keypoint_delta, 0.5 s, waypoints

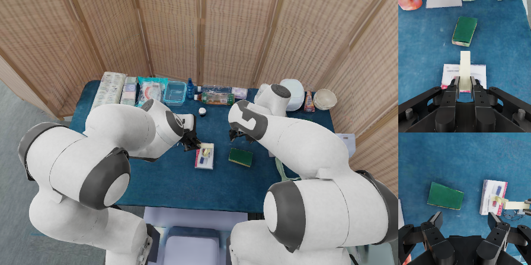R 187 916 487, -23 97 -2, -97 -23 -2, 74. L -1 963 490, 53 84 -1, -4 1 -100, 16. Camera 1104, 1 87 50, 100 -1 0

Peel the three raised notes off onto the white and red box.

R561483488528496501516512508 L581501511495501503498501470
